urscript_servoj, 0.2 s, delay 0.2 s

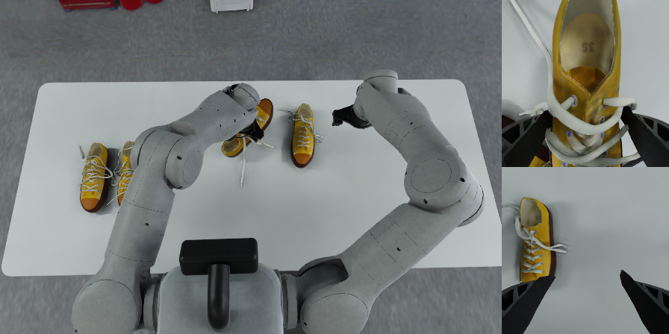R joints -140 47 108 -79 147 49 -14, 499 -377 179, 17 -2 -99, -9 -100 0, 82. L joints -18 -108 71 -56 28 -40 6, 527 -55 88, 18 -9 -98, 67 74 6, 77. Camera 14 -42 1157, 34 -2 -94, -2 -100 2
servoj([-2.4395, 0.8213, 1.8855, -1.3809, 2.5639, 0.8604, -0.2513]) # right
rq_move(1) # right
servoj([-0.3073, -1.8865, 1.2306, -0.9854, 0.4970, -0.6957, 0.1072]) # left
rq_move(16) # left

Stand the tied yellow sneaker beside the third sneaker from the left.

rq_move(0) # right
servoj([-0.3124, -1.8843, 1.2240, -0.9880, 0.4948, -0.6976, 0.1028]) # left
rq_move(144) # left
